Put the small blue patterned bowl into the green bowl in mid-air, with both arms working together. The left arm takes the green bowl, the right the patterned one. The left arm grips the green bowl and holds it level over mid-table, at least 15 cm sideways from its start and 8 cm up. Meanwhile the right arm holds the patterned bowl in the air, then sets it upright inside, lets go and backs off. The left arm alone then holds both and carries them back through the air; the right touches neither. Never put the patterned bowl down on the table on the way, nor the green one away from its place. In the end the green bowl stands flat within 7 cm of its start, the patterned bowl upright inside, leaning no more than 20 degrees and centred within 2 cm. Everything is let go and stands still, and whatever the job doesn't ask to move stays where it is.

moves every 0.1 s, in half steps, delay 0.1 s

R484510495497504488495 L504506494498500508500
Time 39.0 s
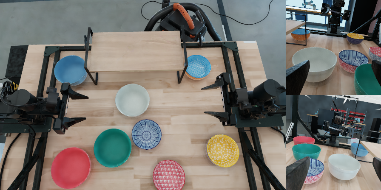C571 R554657299400496494495485599080 L449666293599511503504487401080

R468520492491510477495 L509514488497502518500
R458526490490514469491 L513518483495504526490
R454532490488514467494 L515520483495502528490
R455532488488514465490 L515520481495502528488
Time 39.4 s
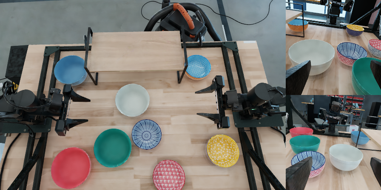C571 R546663297401515502500492600071 L451668290596526500504484401072

R453530485488514465493 L515522483495502528493
R453532485488516465490 L515524483494502530490
R453534487488516465493 L513524481492504530493
R455532488486514465490 L513522481494504530490
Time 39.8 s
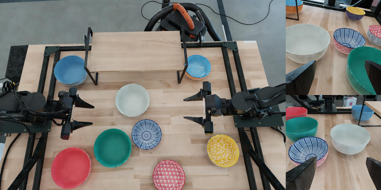C571 R538670294408538508508499600062 L454672287591542498506482402062

R455532488486514463493 L513522483495502528493
R455532486488514463490 L513522479495502528490
R455532486488514465493 L513522479492502530493
R472520493493508480500 L509512488495502518500
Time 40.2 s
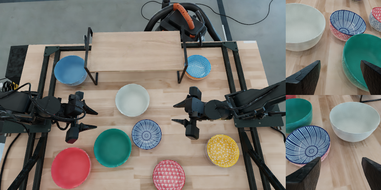C571 R528677291423563512520505598049 L457677283578562494509479403048

R476518493493508482493 L507512490497502516493
R474520493493508480494 L507514488497502516494
R472518491493508480500 L509512488497502516500
R482510495495506488500 L504510492497502512500
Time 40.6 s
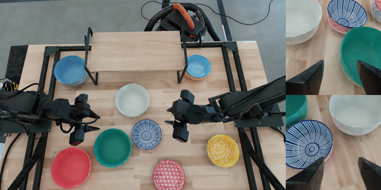C571 R523680290432572513525507597043 L458679281572569492510478403043

R486508495497504490494 L502508494497502510494
R486508495497504490494 L502510494497500510494
R486510495497504490500 L504508494500500508500
R490508497496504492500 L502506494500500506500
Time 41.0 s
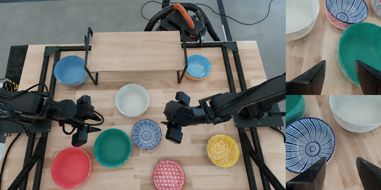C571 R521682289438577513528507596038 L459681280567573490510477403038

R492506500496504494500 L500506496498502506500
R492504498498502494500 L502504498498500506500
R492506498498502494500 L502504498500500506500
R492506498498502494500 L500506496500500506500
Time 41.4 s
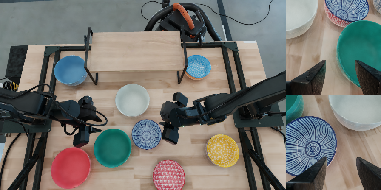C571 R519684288442580512531508595038 L460681279565576489511477403037

R494504498498502494500 L500506496
R496500500
hold
hold
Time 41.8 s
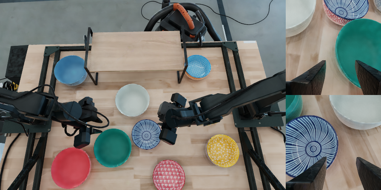C571 R518684288445582512532508594038 L460682278563577489511477403037

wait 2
R488516499 L514514501
R476532501 L528530501
R470544502500500500492 L540540500500500500493
R470546502500500500492 L542542498500502500493
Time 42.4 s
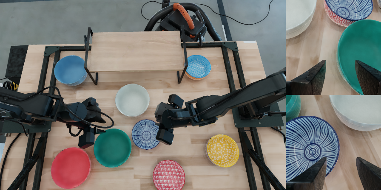C571 R515689288445582512533508594036 L463686279563577489512477403036

R472540504500500500491 L534540498500500500492
R476534505500500500495 L530532498500500500495
R482524503 L522526495500500500495
R486520503 L516518497
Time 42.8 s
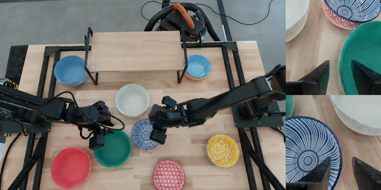C571 R510696289445583513533508594027 L470693278562577489511477403027

R494510500500500500474 L508508498498500500474
R496502500500500500474 L502504500500500500475
R500500500500500500485 L502500500500500500487
hold
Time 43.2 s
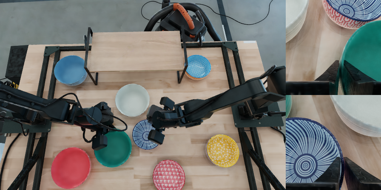C571 R509698289445583513533507594004 L471695278562577489511477403004

hold
hold
R500476500 L502476500
R504456498 L500456500
R522432503500496502497 L504428504500494500497
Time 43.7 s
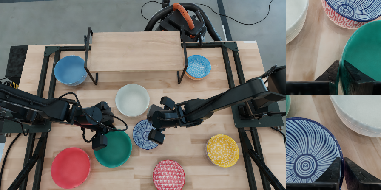C571 R509696289445583513533507594004 L472693278562577489511477403004

R542424504500494502497 L510410509500490498497
R556416503500494500497 L523410517500484498497
R562412503500494500497 L531420524500480500497
R554418503 L535448524500482500497
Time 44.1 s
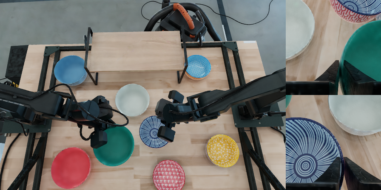C571 R518680290445583511529507595004 L475676280563577494518477404004

R542428502 L535472524500486500497
R536436502498498500497 L535486524500488500497
R536434502 L535490524500488498497
R538436500500496500497 L537496524500488498497
